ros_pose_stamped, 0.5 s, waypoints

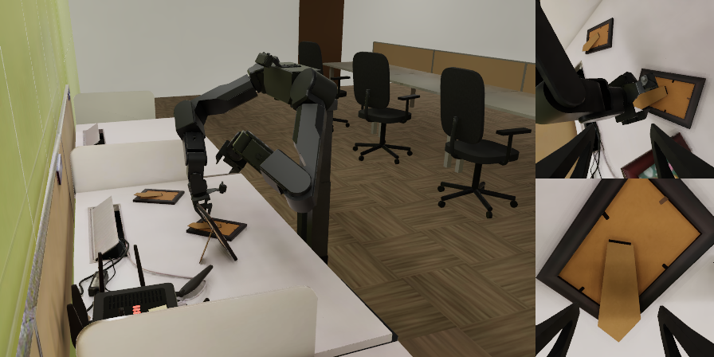R 441 -48 68, -17 2 -98, 11 99 0, 75. L 378 31 284, 23 -69 -68, -72 35 -59, 53. Base. Camera 840 1625 839, -34 -87 -34, -93 37 0
right_pose: {position: {x: 0.4407, y: -0.0485, z: 0.0683}, orientation: {x: -0.057, y: -0.995, z: -0.003, w: 0.087}}
right_gripper: {position: 0.0747}
left_pose: {position: {x: 0.3775, y: 0.0310, z: 0.2837}, orientation: {x: 0.412, y: -0.820, z: 0.393, w: 0.060}}
left_gripper: {position: 0.0529}
base: {forward: 0.0000, left: 0.0000, turn_left: 0.000}

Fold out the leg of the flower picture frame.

right_pose: {position: {x: 0.4361, y: -0.0442, z: 0.0570}, orientation: {x: -0.032, y: -0.997, z: -0.004, w: 0.077}}
right_gripper: {position: 0.0758}
left_pose: {position: {x: 0.3777, y: 0.0289, z: 0.2836}, orientation: {x: 0.411, y: -0.819, z: 0.395, w: 0.059}}
left_gripper: {position: 0.0536}
base: {forward: 0.0000, left: 0.0000, turn_left: 0.001}
